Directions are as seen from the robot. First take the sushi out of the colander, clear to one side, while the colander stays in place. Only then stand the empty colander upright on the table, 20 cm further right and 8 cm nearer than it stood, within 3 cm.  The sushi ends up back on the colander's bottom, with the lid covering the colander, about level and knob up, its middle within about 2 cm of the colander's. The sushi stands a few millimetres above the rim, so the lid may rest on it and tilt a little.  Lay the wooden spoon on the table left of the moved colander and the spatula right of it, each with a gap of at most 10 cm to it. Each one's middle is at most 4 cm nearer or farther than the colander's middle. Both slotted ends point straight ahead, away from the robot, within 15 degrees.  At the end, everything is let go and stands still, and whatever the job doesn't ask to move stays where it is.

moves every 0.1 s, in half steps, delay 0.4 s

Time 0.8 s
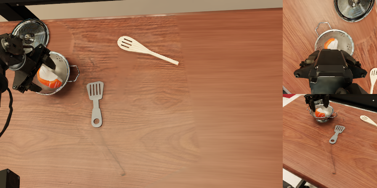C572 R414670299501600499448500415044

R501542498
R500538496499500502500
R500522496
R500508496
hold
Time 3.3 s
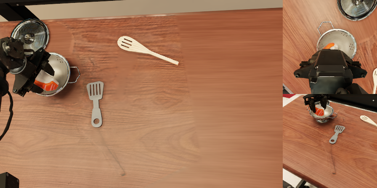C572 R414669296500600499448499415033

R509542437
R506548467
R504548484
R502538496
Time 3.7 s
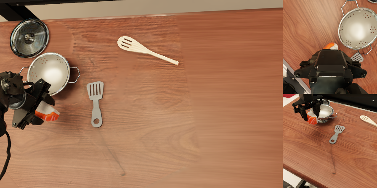C572 R417669279500600499449499414033

R499532497
R498518499
R500506500
hold
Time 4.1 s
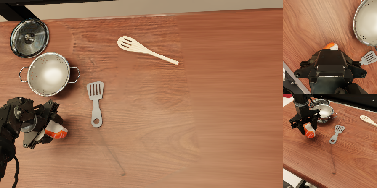C572 R418677272500600502449502414033

hold
R500502500500502500514
R500500500500502500511
R500478500498502499507
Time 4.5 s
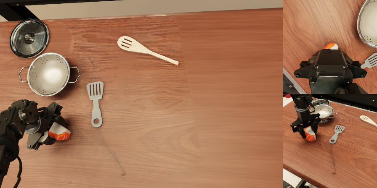C572 R418680272500600502449501414033

R501454503
R524444510501518498500
R545442521504534500500
R558464523504562500500
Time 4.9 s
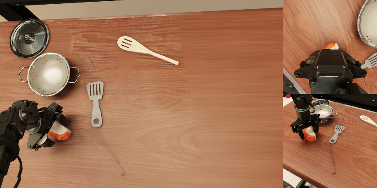C572 R418680272500600501449501414043

R568486526503586499500
R567502523501592498500
R565512522501592498500
R559526521501570498500
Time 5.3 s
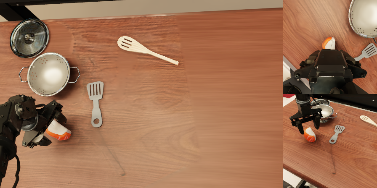C572 R421673273500600499436499423043

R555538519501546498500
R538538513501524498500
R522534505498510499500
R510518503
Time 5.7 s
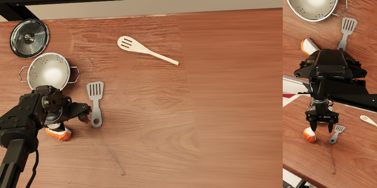C572 R432673276500600499403500475043

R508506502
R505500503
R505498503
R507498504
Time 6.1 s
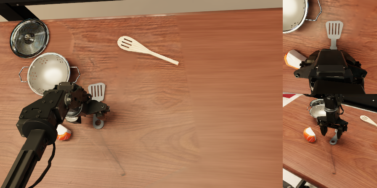C572 R438680279500600500401500490043

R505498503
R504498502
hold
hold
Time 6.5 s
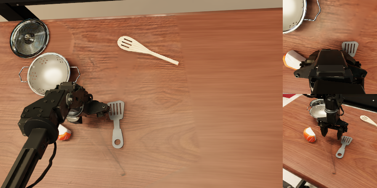C572 R438680279500600500400500490043

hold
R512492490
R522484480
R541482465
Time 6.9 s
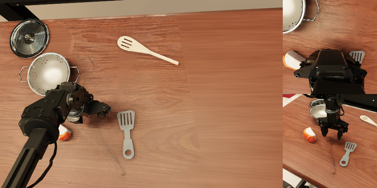C572 R438680279500600500400500490043

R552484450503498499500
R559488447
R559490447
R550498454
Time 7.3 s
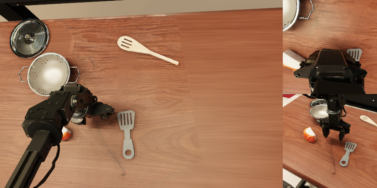C572 R441680278500600500400500492043

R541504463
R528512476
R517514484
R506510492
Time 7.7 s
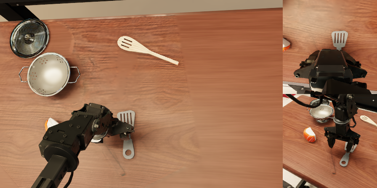C572 R451678268500600500400500491043

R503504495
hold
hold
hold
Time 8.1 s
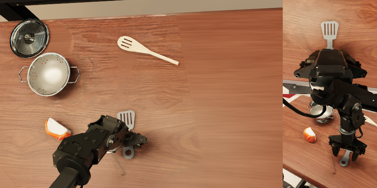C572 R456680264500600501400500493043

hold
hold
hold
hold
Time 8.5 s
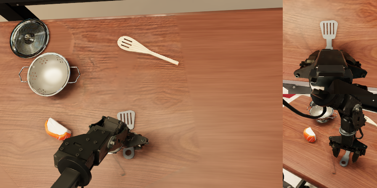C572 R457680264500600501400500493043

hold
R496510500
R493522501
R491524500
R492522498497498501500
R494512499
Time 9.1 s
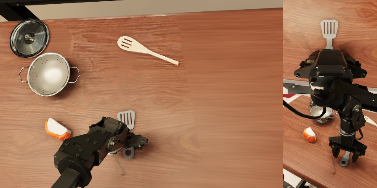C572 R457680264501600501400501492043

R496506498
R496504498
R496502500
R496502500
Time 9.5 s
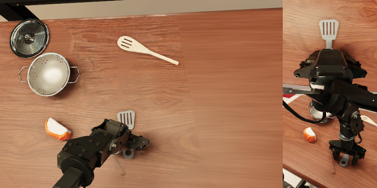C572 R457684264501600502400501492043

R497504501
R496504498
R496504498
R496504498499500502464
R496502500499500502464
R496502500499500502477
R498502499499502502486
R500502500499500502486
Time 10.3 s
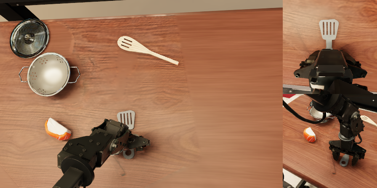C572 R457684264501600502400501492036

R498502499497500501486
hold
hold
hold
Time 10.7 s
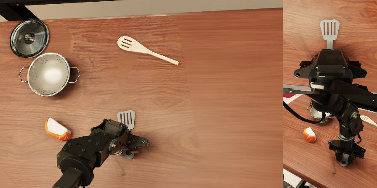C572 R456684264501600502400501491022

hold
R508482502
R514462503
R550456512500506500490
R584456525505510498490
R614468531506520496490
R622484529502524496490
R614496522499522497490
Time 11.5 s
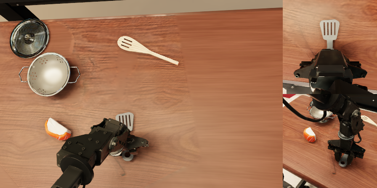C572 R457682263499600498400499490022

R603502519501518498490
R581514512501512498490
R563524509498508499490
R536528505
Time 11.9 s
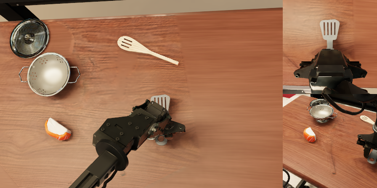C572 R477677270501600502400501501022

R519524503
R509510500
R508498502
R508494502
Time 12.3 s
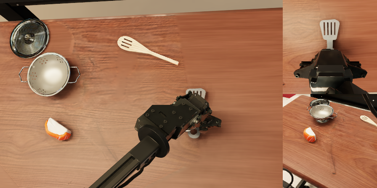C572 R490681273501600501400501509022

R508494502
R506496501
R504496500
R504496502
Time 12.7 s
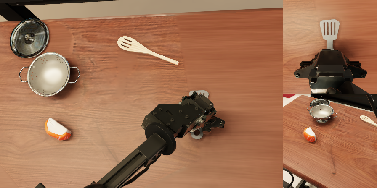C572 R491684273500600500400500509022

hold
hold
hold
hold
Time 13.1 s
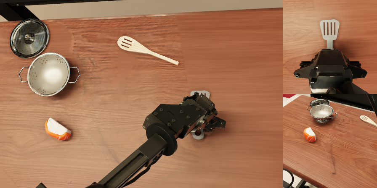C572 R492683273501600500400501509022

R500498500502500501522
R500498500502500501522
R491480504500500500516
R482464509
R451460526498482499500
R425458538496468500500
R394466554492448503500
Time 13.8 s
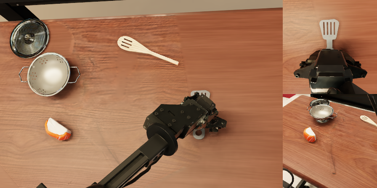C572 R492683273501600500400501508041

R380474560489436503500
R374478562487426504500
R374480562486420506500
R375482560487418509500
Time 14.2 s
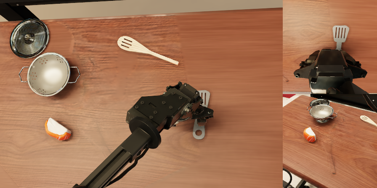C572 R484677277501600499400501496042

R374484557486418511500
R373486554485420512500
R372488556486422515500
R374490553486428515500
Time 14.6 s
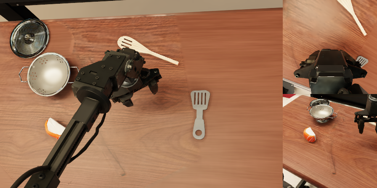C572 R462671289501600493414497449042

R378492550486434515500
R389496542488448514500
R399502538491458513500
R421516527491470509500
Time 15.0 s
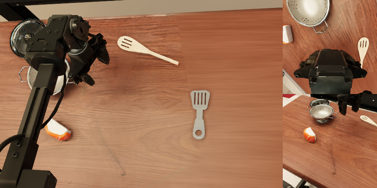C572 R441666300500599485453487413042

R435524521493482505500
R458530508494490504500
R475532501495496502500
R486520497
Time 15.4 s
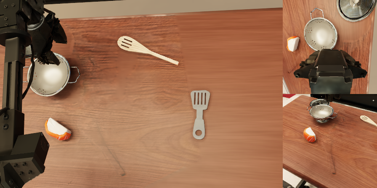C572 R422664310499598480486480403042

R491510495
R491506495
R493504496
R491504495
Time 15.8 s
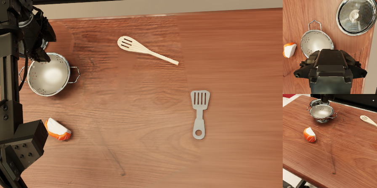C572 R416668312499597477492477403042

R493504496
R496502498
hold
hold
hold
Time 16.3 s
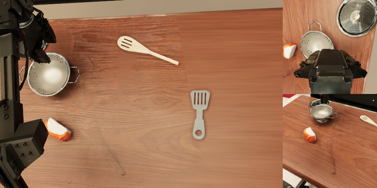C572 R415669312499597476492476403042

hold
R503504499
R506508501
R505518503
R504528505
R504528502
R503524499
R503512499
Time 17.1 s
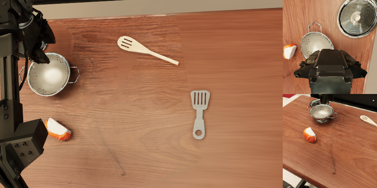C572 R415670312499597476492476403042

R502504501
hold
hold
hold
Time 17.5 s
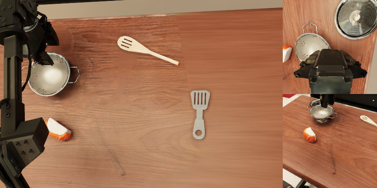C572 R415674312499597476492476403042

hold
R502502501502500501460
R502500501502500501460
R502500501500500500471
R500498500500500500491
R501500498500500500493
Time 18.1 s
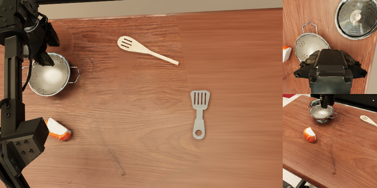C572 R415675312499597476492476403036

R501500498500500500493
R500500500500500500493
hold
hold
